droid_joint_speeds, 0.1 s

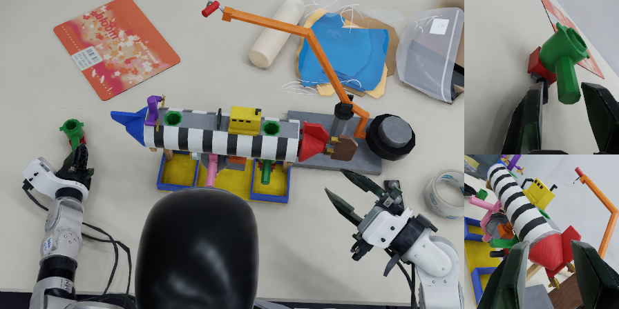R joints 17 -53 -28 -22 40 -26 46, 234 -175 233, 64 76 6, 58 -54 61, 32. L joints -24 37 -2 28 -82 -1 -4, 395 298 33, 98 10 -19, 21 -68 71, 30. Camera -101 -28 893, 50 1 -87, 3 -100 0

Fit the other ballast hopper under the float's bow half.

[0.00, 0.00, 0.00, 0.00, 0.00, 0.00, 0.00, 0.60, -0.02, -0.01, 0.00, 0.01, 0.00, 0.01, -0.01, 0.79]
